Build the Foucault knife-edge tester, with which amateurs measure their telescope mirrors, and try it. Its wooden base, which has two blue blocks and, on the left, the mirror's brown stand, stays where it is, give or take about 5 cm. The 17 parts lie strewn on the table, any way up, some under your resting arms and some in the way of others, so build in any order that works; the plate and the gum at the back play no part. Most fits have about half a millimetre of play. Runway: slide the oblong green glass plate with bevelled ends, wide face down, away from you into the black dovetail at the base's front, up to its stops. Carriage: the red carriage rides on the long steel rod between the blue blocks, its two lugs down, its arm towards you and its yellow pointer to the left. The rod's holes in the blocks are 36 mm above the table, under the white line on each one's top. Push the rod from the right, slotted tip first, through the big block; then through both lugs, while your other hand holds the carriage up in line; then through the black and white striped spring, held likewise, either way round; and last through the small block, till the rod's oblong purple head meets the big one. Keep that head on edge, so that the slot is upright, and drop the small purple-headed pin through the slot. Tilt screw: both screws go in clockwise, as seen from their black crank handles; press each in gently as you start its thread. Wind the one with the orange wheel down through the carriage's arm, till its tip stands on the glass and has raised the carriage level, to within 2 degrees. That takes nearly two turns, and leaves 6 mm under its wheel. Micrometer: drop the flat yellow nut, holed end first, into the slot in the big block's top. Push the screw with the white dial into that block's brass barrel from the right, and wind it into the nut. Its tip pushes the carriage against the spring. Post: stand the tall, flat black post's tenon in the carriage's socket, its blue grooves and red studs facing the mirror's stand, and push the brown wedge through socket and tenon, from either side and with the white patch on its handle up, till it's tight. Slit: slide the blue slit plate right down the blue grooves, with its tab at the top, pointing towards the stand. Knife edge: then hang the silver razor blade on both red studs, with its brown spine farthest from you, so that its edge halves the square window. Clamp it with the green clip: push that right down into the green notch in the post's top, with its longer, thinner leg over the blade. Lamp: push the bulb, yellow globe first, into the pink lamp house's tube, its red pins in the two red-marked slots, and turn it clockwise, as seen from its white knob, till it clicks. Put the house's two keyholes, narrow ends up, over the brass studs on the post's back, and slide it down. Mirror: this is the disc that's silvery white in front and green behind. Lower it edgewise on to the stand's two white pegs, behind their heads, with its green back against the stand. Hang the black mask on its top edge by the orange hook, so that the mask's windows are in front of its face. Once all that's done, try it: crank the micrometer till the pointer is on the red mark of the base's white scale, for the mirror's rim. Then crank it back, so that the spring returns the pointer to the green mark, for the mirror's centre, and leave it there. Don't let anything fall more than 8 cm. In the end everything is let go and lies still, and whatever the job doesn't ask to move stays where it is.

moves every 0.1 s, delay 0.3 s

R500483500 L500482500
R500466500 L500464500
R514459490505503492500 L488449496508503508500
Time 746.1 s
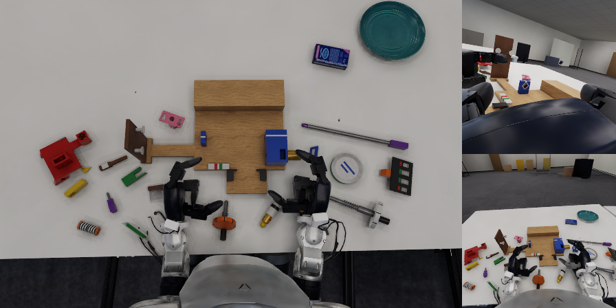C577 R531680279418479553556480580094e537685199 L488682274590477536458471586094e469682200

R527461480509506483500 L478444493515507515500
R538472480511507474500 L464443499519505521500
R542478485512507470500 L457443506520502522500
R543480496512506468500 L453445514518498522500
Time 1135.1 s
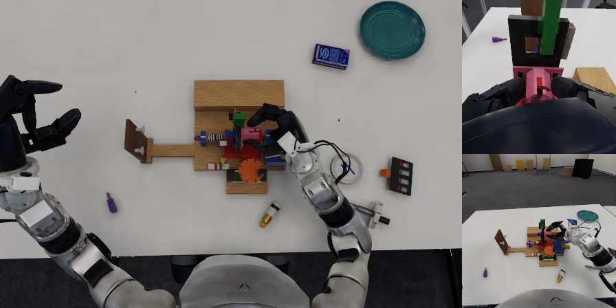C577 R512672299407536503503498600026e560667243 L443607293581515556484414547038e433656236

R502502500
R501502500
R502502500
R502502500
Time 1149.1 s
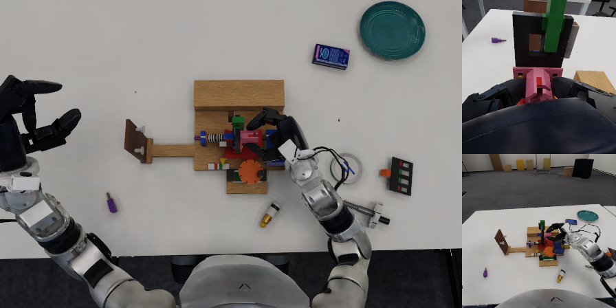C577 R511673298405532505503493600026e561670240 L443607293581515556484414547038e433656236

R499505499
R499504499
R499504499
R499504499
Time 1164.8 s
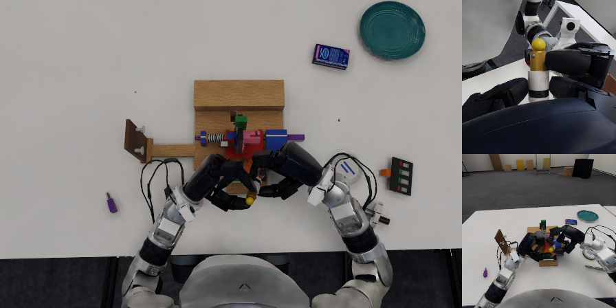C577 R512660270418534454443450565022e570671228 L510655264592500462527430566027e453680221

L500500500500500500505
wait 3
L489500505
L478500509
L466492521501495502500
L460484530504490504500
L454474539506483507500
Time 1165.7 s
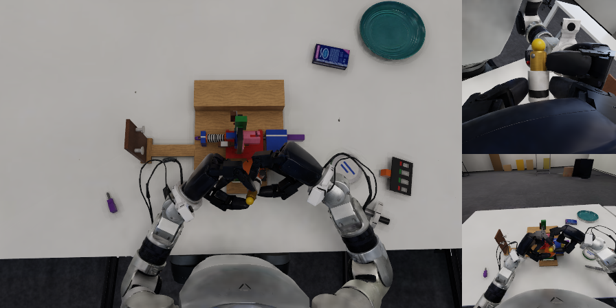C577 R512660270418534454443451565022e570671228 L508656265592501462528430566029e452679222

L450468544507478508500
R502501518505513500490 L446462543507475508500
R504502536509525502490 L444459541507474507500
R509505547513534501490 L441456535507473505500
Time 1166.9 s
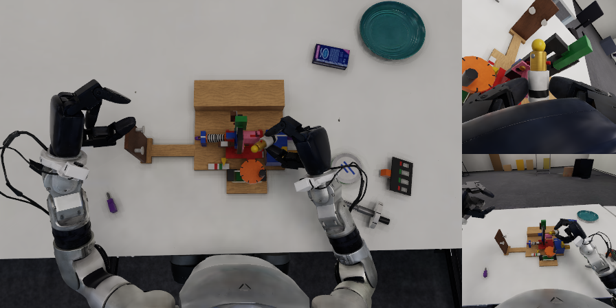C577 R520664293411537525491431572022e565676226 L460623295591524532501419559029e432657232

R517513505521530485490 L483486495504494497500
R512512498520525483490 L492494498502497498500
R507512494518521483490 L494496498
R498509492514515485490 L495496498
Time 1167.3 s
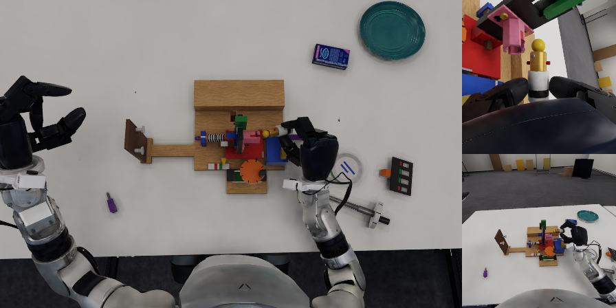C577 R530669300438536570510415552022e559680223 L444609294582517555485414549029e429652231

R490507492511510488490 L495497498
R490504494506505492490 L497497499
R492502496503501496490 L498498499
R494500498
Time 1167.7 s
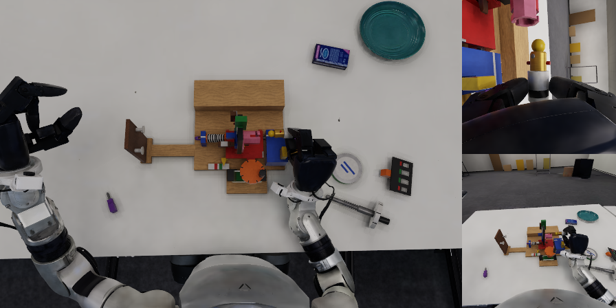C577 R533673299464529589505406533022e555683221 L443609294582515556484413547029e429652231

R494500498
R494499498
R494499498
R495499498
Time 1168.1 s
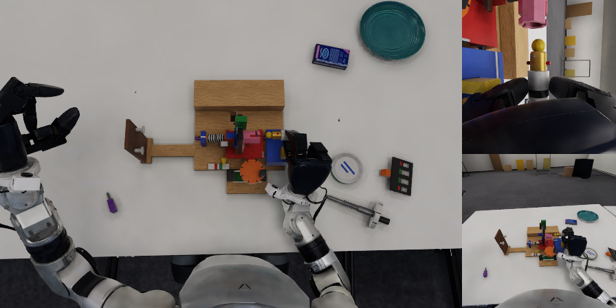C577 R533674298469528591502405530022e553683221 L443608293581515556483413547029e429652230

R497498499
R499498499
hold
hold
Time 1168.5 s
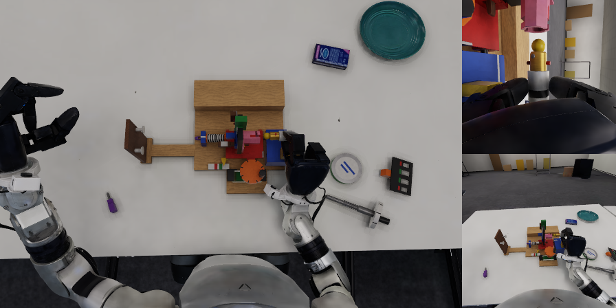C577 R531674298468528590501404530022e553683221 L442608293581515557483413547029e429652230

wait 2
R498503500
R496505499499501499490
R497505499
R498504500
R500502500
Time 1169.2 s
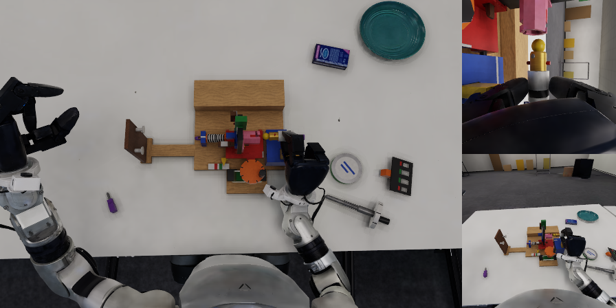C577 R531674298467527591501404529022e553684221 L442608293581515557483413547029e429652230

R500502500
hold
hold
R499501501
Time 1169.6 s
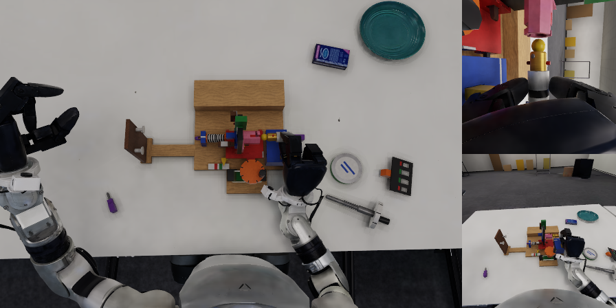C577 R530675297468528591500404530022e552684221 L442608293581515557483413547029e429652230

R498501501
R497501501
R496501501499500500490
R500500500500500500490
R500500500
hold
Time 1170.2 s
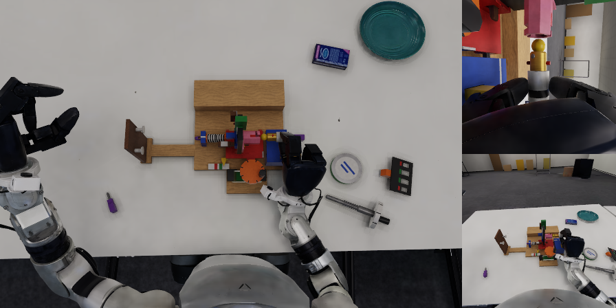C577 R530675297469528591500404529022e552684221 L442608293581515557483413547029e429652230

hold
R500500500
R501500500
hold
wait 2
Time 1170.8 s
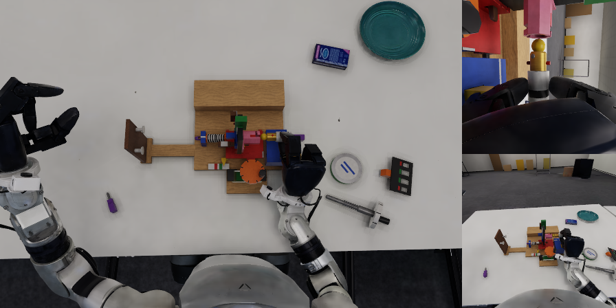C577 R530675297469527591500404529022e552684221 L442608293581515557483413547029e429652230

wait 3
R501501501
R500502501498501500490
R500502501
R500502501
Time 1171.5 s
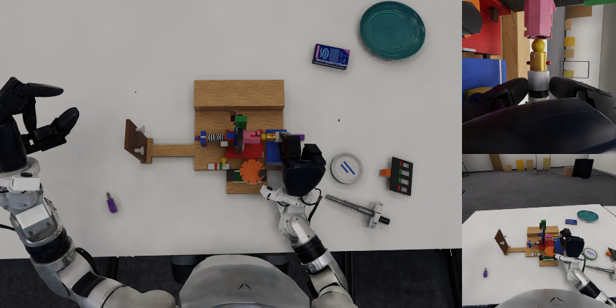C577 R530675297468528591500404529022e552684221 L442608293581515557483413547029e429652230

R499502501
R499502501
R499502501
hold
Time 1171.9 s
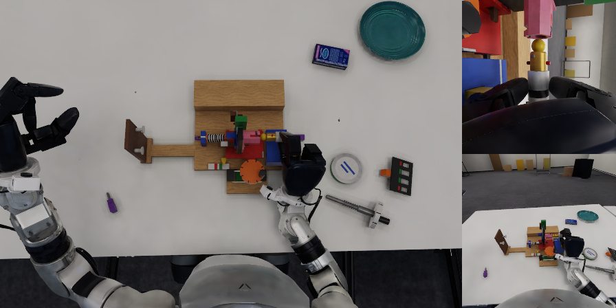C577 R530675297469528591501405530022e552684221 L442608293581515557483413547029e429652230

hold
hold
R499502500
hold
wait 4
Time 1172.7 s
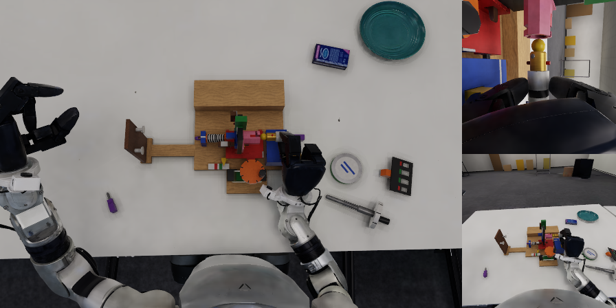C577 R530675297469528591501404530022e552684221 L442608293581515557483413547029e429652230

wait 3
R498501500
R497502500499499499490
R496502500
R495502500
R494502501
R494502501
R500500500500500500490
R500500500
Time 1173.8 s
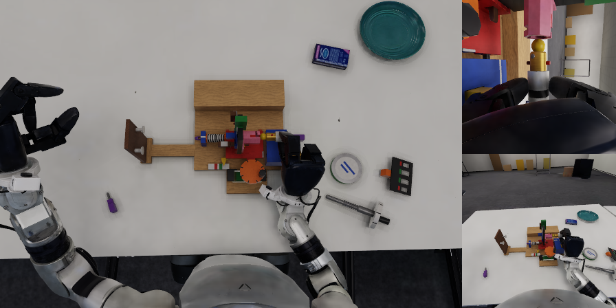C577 R530675298470528591500404530022e552684221 L442608293581515557483413547029e429652230

R499499499
R499499499
R499498498
R499497497
R499498497
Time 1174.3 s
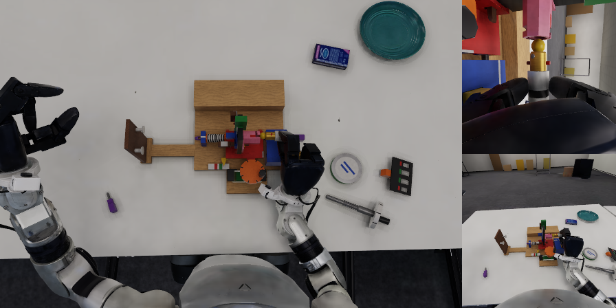C577 R529675298470528591501405530022e551684221 L442608293581515557483413547029e429652230

R499498498
R499497499
R499497499
R500497499
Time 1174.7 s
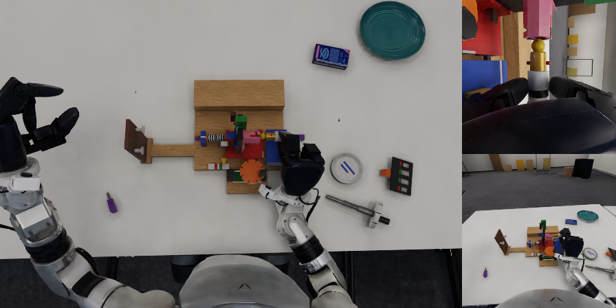C577 R529675298470530591501405531022e551684221 L442608293581515557483413547029e429652230

R501498499
R501498499
R501498499
R501498500
R501498500
hold
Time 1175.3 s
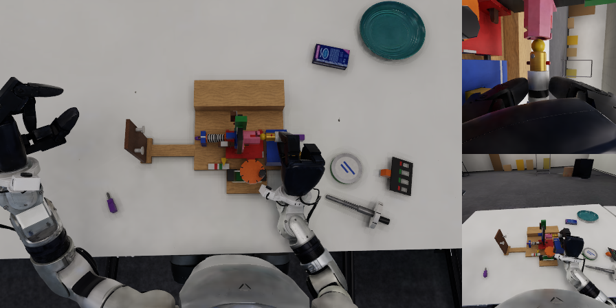C577 R529675297469529590500405531022e552684221 L442608293581515557483413547029e429652230

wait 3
R501502500500499500490
R501504501500498500490
R501504501
R501504501
R500502501
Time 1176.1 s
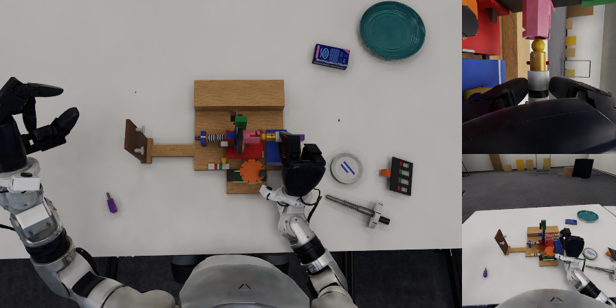C577 R529674297469528591500405530022e552684221 L442608293581515557483413547029e429652230

R500502501
R500502501
R500502501
hold
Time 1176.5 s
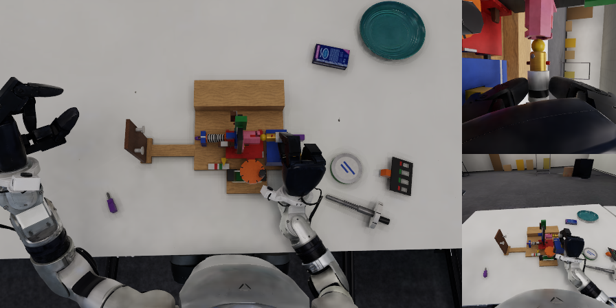C577 R530675297468528590500404530022e552684221 L442608293581515557483413547029e429652230

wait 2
R501502500
R501503500
R500503500
R500503501
R500503501
R500503500
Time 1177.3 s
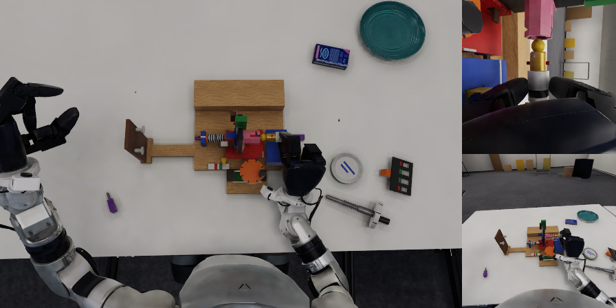C577 R530675297468527591500404529022e552684221 L442608293581515557483413547029e429652230

R500503500
R500503500
R501503500
R501503500
R499503500
R498503500498500501490
R497503500
R496504500
R500500500500500500490
hold
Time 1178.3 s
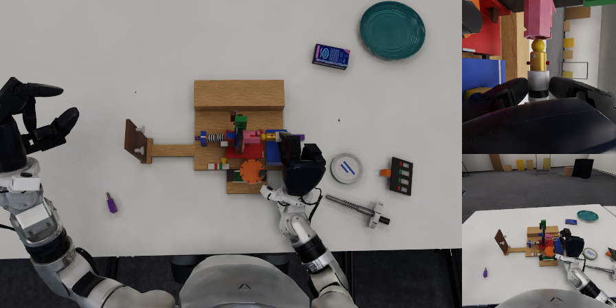C577 R530675297468527591500404528022e552684221 L442608293581515557483413547029e429652230

R499500499
R499499499
R500498498
R500499498
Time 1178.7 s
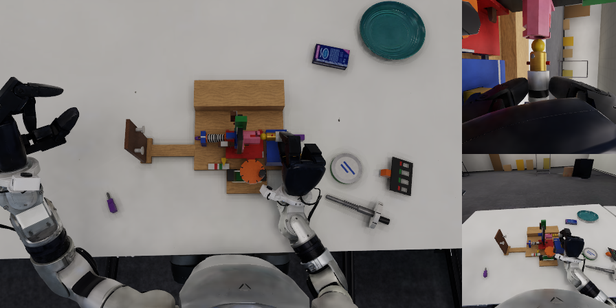C577 R530675297468526591501404528022e552684221 L442608293581515557483413547029e429652230

R500499498
R499499498
R499499498
R501499498
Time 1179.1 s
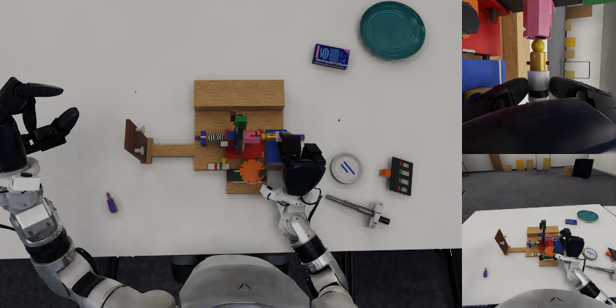C577 R530675298468528591501404530022e552684221 L442608293581515557483413547029e429652230

R502499499
hold
hold
hold
hold
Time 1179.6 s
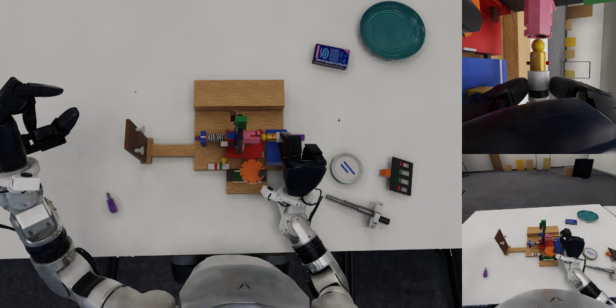C577 R530675297468528590501405530022e552684221 L442608293581515557483413547029e429652230

R500501500500500500490
R500503500499499500490
R500503500
R500502500
R500502501
R500502501
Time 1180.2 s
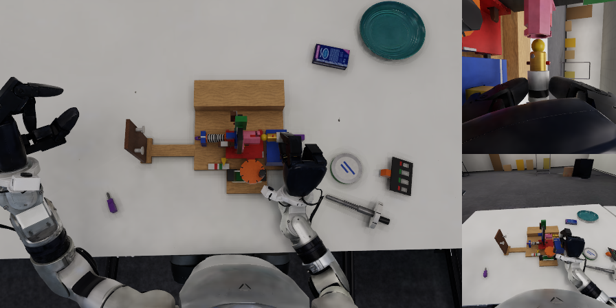C577 R530675297467528590501405530022e553684221 L442608293581515557483413547029e429652230

R500502500
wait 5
R500502501
R500503502498500500490
R500503502
R500502501
R500502501
R500502501
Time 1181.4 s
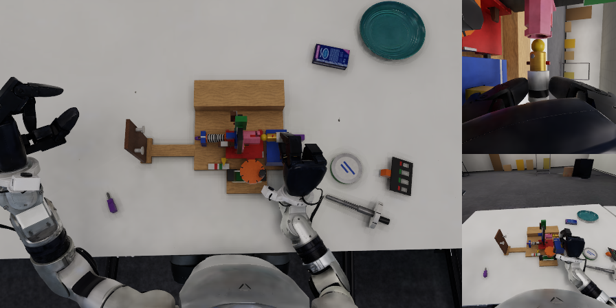C577 R530675297467528590500404529022e553684221 L442608293581515557483413547029e429652230

R499502501
R500502501
R500502501
R499502501
R498502501
R497502501
R496502501
R500500500500500500490
hold
R499499499
R499499499
R500498498
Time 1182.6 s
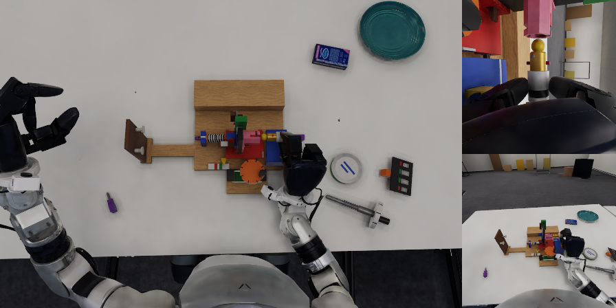C577 R530675297468528590501404530021e552684221 L442608293581515557483413547029e429652230

R500498498
R500499498
R499499499
hold
